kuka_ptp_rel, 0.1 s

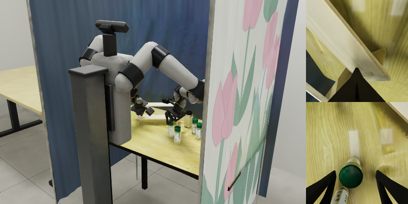R joints -35 50 -60 -117 7 43 -41, 381 -62 96, 5 42 -91, 99 -11 0, 65. L joints -38 51 -79 -116 -25 67 -28, 399 194 66, 44 21 -88, -90 6 -43, 0. Camera -861 -931 768, 73 59 -34, 63 -78 0

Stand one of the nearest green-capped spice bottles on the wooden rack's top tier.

R: PTP_REL {A1 0.25, A2 0.05, A3 0.14, A4 0.25, A5 0.06, A6 -0.43, A7 0.10}
R: GRIP(25.0)
L: PTP_REL {A1 0.25, A2 -0.18, A3 0.10, A4 0.34, A5 -0.06, A6 -0.11, A7 0.12}
